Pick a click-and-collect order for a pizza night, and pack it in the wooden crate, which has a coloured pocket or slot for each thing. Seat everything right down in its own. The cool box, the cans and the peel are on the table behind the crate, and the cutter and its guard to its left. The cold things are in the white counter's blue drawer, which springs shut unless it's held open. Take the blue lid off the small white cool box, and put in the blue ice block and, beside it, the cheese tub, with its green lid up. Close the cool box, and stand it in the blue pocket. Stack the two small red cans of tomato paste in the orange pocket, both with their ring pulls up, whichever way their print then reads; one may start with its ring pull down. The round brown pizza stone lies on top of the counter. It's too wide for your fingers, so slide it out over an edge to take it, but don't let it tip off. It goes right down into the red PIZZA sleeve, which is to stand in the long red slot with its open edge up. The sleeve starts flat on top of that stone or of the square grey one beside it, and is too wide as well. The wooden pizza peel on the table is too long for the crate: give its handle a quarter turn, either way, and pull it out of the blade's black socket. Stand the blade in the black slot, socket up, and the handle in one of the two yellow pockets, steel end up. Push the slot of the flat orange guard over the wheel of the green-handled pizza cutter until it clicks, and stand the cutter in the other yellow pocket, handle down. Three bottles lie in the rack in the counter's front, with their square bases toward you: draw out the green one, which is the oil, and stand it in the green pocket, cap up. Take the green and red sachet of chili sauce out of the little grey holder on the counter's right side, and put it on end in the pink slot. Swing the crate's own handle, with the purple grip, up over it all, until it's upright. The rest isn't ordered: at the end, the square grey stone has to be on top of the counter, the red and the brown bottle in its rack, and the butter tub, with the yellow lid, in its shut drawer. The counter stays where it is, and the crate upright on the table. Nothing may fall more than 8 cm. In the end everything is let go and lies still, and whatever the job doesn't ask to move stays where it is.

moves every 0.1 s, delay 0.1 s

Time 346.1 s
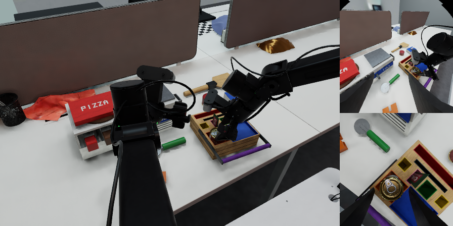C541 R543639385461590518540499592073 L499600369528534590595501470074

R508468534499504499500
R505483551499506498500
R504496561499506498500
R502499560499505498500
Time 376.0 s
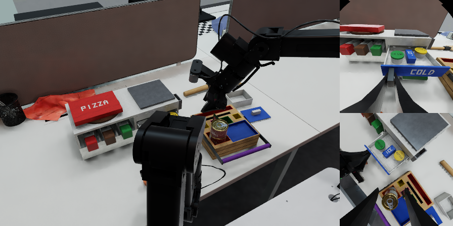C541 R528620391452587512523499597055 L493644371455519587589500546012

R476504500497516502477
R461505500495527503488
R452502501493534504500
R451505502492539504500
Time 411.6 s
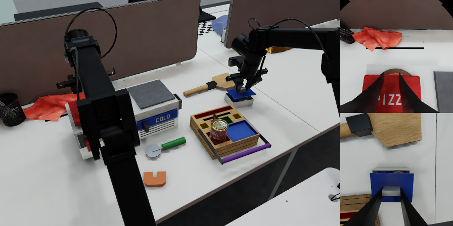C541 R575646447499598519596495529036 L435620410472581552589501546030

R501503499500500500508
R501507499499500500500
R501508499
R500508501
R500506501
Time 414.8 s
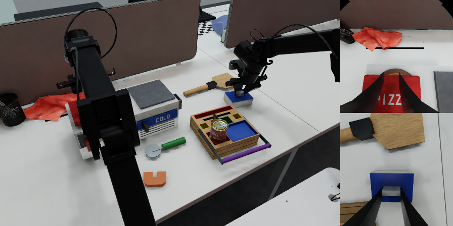C541 R574650447493595529596499527036 L435620410472581552589501546030

R500501499500499500540 L499500500500500500540
R499498501500500500537 L500500499500500500526
R500498501500500500518 L500500499500500500507
R500499502501500500507
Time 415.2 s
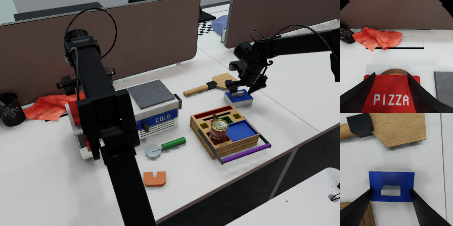C541 R575651446493596528596499528083 L435620410472581552589501546069

R499499502 L500498500
R499499502 L500498500
hold
R501491498 L500498501
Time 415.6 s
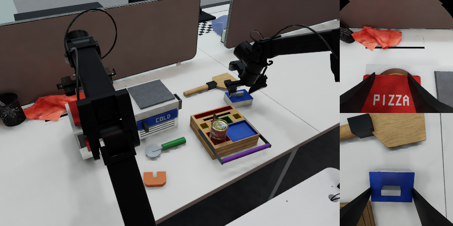C541 R574651446493596529596499528087 L436621410473581551589501546070

R502483496500501500500 L500498500
R502480495497518504500 L500498500
R501481496495534507500
R502490497493545509500
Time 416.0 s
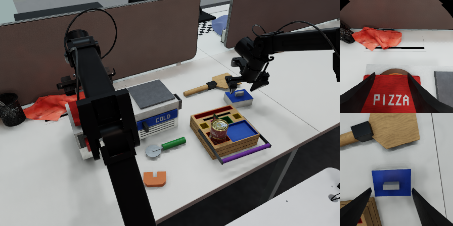C541 R575646446494596528599502516087 L436620410472581552589501546070

R501498498492548509500
R502504498491549509500
R502503498491550509500
R501503499491550509500
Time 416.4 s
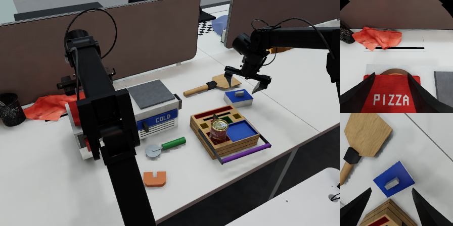C541 R574644446498598522590511458087 L436620410472581552589501546070

R500503499491549510500
R501503498491549510500
R501503498491549510500
R500502498494532506500
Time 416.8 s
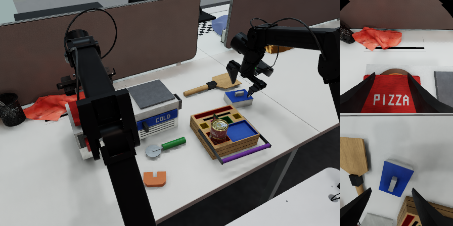C541 R573645446497599513540513409087 L436620410472581552589501546070

R501501497496514502500
R501500497498504500500
R500501498
R500501498
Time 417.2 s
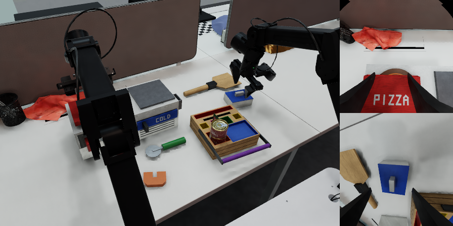C541 R573645446496599511529512405087 L436620410472581552589501546070

R501501498
R501500498
hold
hold
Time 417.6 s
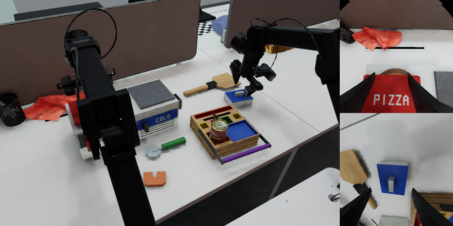C541 R574645445497599510528511405087 L436620410472581552589501546070

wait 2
R499507501497500500500
R499514502493501499500
R500518501493501498500
R502515500494500498500
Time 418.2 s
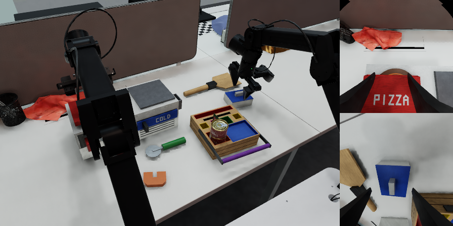C541 R573649446497600505528506404087 L436620410472581552589501546070

R500510500496500499500
R501506500
R501506500
R501506500499500499500
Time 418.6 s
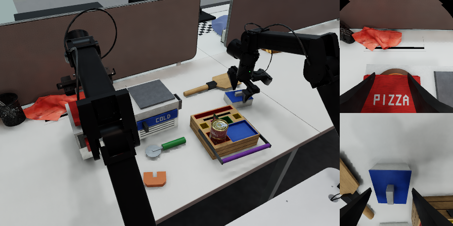C541 R573652446499600501527501404087 L436620410472581552589501546070

R500508501498500499500
R500509501
R501508500
R501504500
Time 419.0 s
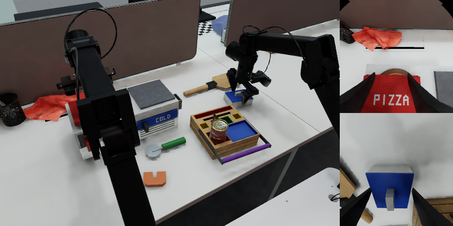C541 R573655446500600499527499404087 L436620410472581552589501546070

R501502500
hold
hold
hold
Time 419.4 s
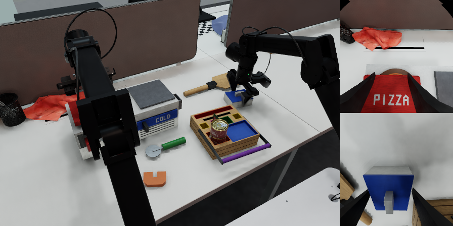C541 R573656446500600499527499404087 L436620410472581552589501546070

hold
R500500501500499500460
R500500501500500500460
R500500500499500500460
R500501500499500500460
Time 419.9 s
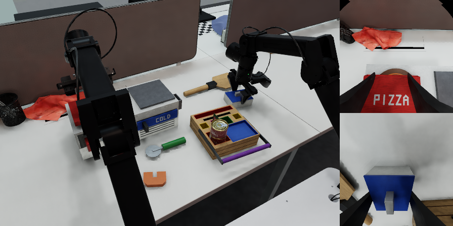C541 R573656446500600499527499404070 L436620410472581552589501546070

R500500500500500500460
R500500500500500500460
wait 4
R502494497499500499490
R504488493498500499490
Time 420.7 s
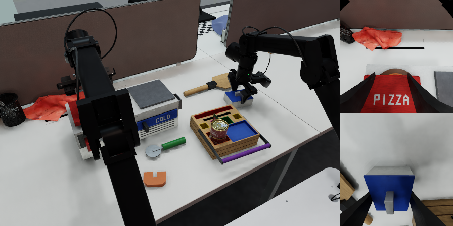C541 R573656446500600498527498404070 L436620410472581552589501546070

R505474492500500500490
R505461492503501501490
R503452484507501502490
R501453474508500502490
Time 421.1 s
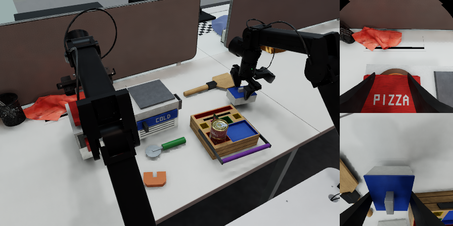C541 R576645442499600499527500404070 L436620410472581552589501546070

R494467459504498501490
R488481449501497499490
R487491441498498497490
R488494440497498497490
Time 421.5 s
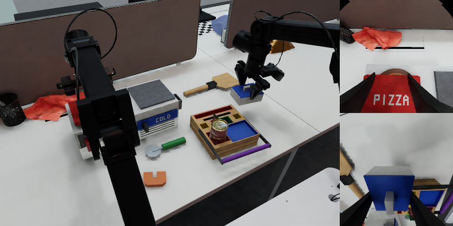C541 R572636422501600499531499405070 L436620410472581552589501546070

R489493441497498497490
R488494442497498497490
R485497447498498498490
R482499452499498500490
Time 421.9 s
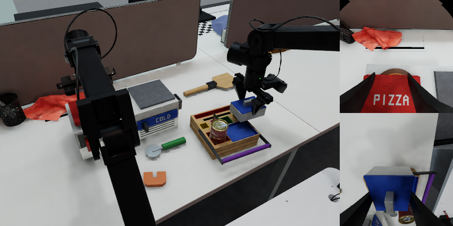C541 R567635400505600495536494407070 L436620410472581552589501546070

R482507467500499500490
R484514480500498499490
R491511492
R497505498
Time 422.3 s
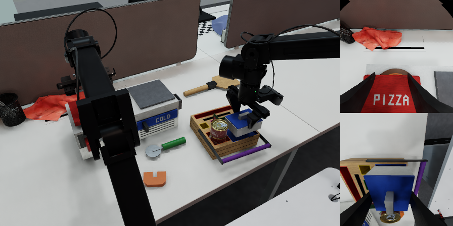C541 R562638390506600494539493408070 L436620410472581552589501546070

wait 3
R500502502
R500504503500501500490
R500504503
R501505501
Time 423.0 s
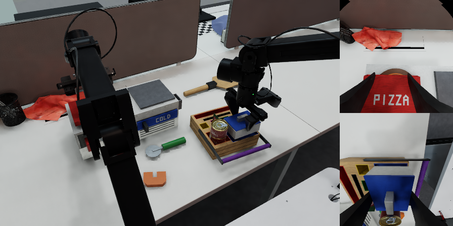C541 R561640391506600495538493408070 L436620410472581552589501546070

R501506499
R500506499
R499504500
R499502500
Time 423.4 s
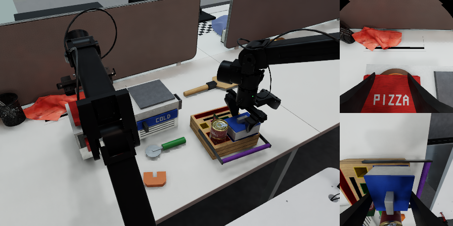C541 R561642391506600495538493408070 L436620410472581552589501546070

R499501500
R498501500
R498500500
R497499500
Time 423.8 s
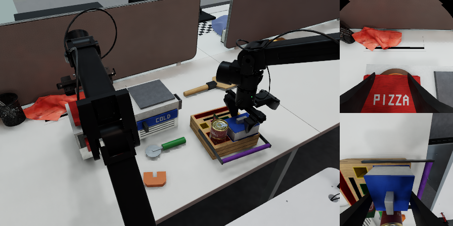C541 R561642391506600494538493408070 L436620410472581552589501546070

R498499500
R499501500500500501490
R499502500501499502490
R500502499502499503490
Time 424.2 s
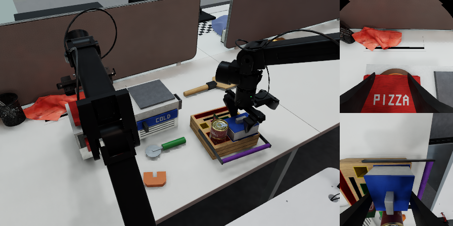C541 R560643391506600494538492408070 L436620410472581552589501546070

R500500500503500504490
R500499500504500504490
R500501500503500504490
R500502500503499503490
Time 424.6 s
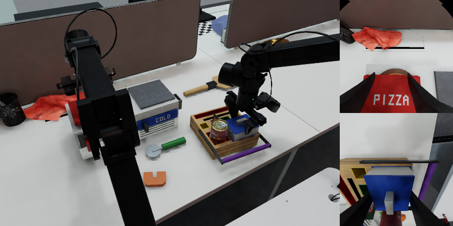C541 R561644391502600497538496408070 L436620410472581552589501546070

R500504501
R500502501
hold
hold
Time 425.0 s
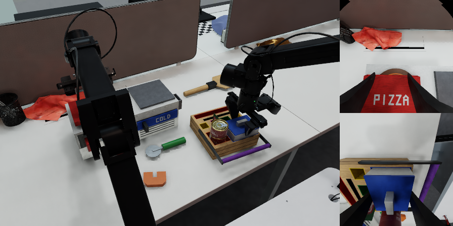C541 R561645391500600498538498408070 L436620410472581552589501546070

hold
hold
hold
R500501501500500500518
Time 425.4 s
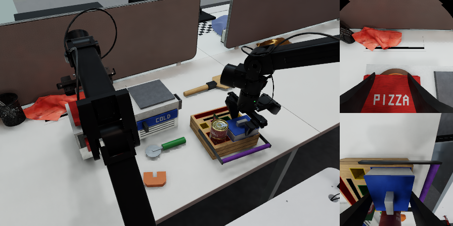C541 R561645391500600499538499408070 L436620410472581552589501546070

R500501501500500499518
R500500500500500499515
hold
hold
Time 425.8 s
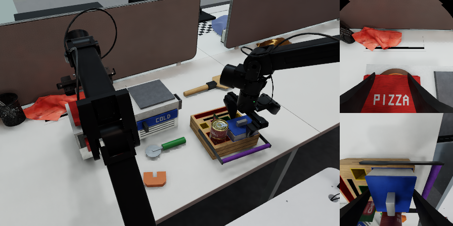C541 R561645391500600500538500408086 L436620410472581552589501546070

hold
hold
R500491499 L498503503
R500482499 L497507506
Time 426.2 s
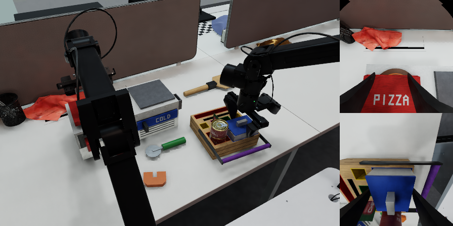C541 R561644391501600499538499408087 L435620410472580552589501546070

R497467498502499502500 L497514508
R495456496505498504500 L497522509
R480451494515496511500 L498519506
R467453493522495516500 L499515503
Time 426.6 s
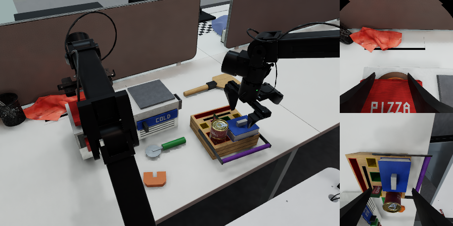C541 R558632390496600505541506409087 L435624413472581552589501546070

R449466491527494519500 L501510498
R439477493528495521500 L502503495
R433488492528496521500 L504500492
R432490493527496521500 L506501490
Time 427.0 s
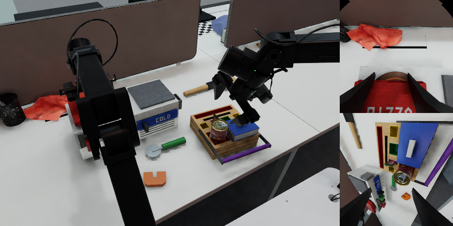C541 R536621385469587538543548424087 L435627411472581552589501546070

R432492493527496521500 L506502488
R432491493527495521500 L506503488
R432489492527495522500 L507504488
R432488491527495522500 L507505487
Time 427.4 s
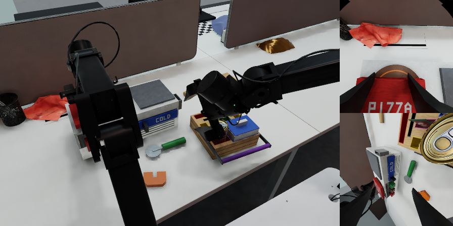C541 R514622381450565557535575445087 L437626407472580553589501546070

R433487490528495522500 L507506487
R434487490528495522500 L507507486
R438492490528495522500 L505508490497500499500
R442497491527495523500 L503508495497500499500
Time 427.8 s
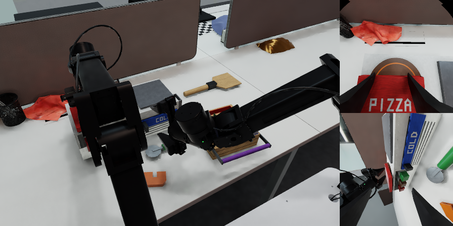C541 R488624376432530567519595477087 L439625403472579554589500546070

R454501501519497516500 L502508497497500499500
R464501510511498511500 L502508497497500499500
R480492509505499507500 L502508497497500499500
R494492506502499504500 L502508497497501499500
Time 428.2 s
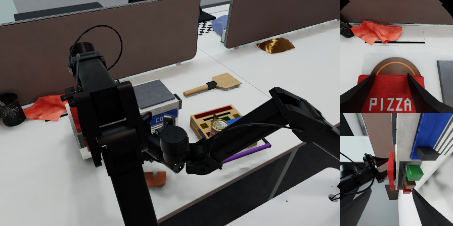C541 R471629376427505568504600497087 L439625403472579554589500546070

R499491501501499503500 L502508497497501499500
R498491498501499503500 L502508497497500499500
R499491499501499503500 L502507497497500499500
R499491499501499503500 L502507497
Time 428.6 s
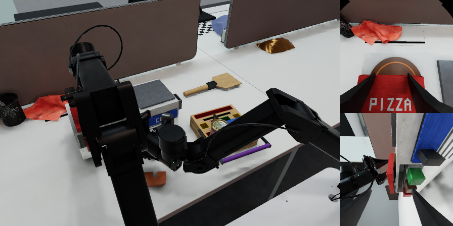C541 R470628378427504568503600498087 L439625403472580554589501546070

R499494499 L501506497
R500496499 L501506498
R500497499 L501506498
L501505498
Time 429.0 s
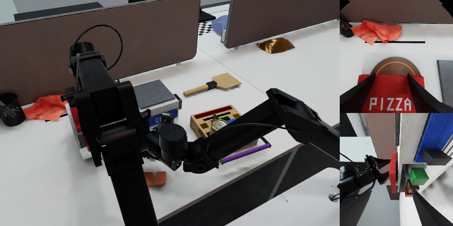C541 R470627378427502568502600499087 L440625403472580553589501546070

L501505498
L501505497
L501505498
R500499500500500500460 L498503503495500498500
R500499501500500500460 L495500509491500496500
R500500500500500500465 L496501507490500495500
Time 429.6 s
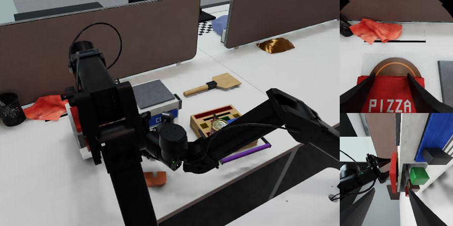C541 R470627378426502568501600499053 L439626404474584548589501546070

R500499500500500500485 L497500503491500495500
R500499500500500500495 L499498499495500497500
L500498497497500498500
R497500504 L501497496498500499500
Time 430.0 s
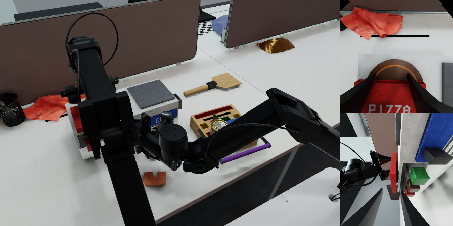C541 R470627378426502568501600499038 L439627405479590539589501545070

R494500507 L502497495498500499500
R490501509 L502496494
R490508510 L501496495500499499500
R491511509500500497500 L500494497
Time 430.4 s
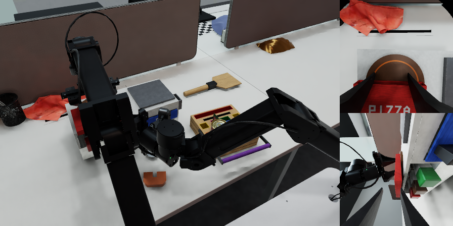C541 R467624380426500567499600499038 L440628402481592535589501545070

R495509505 L499493499
R495507504 L499493500501499501500
R494507505 L499493500
R494508506 L498493500
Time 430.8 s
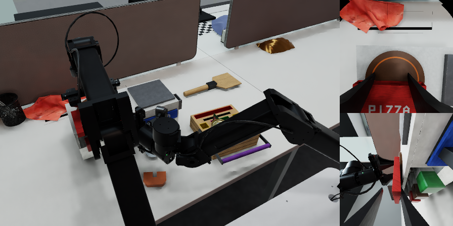C541 R465624381426500567500600499038 L441628400482593533589501545070

R494508507 L498493501502499501500
R495508507 L498493500
R497508504 L498493501
R498508502 L497493503503499501500
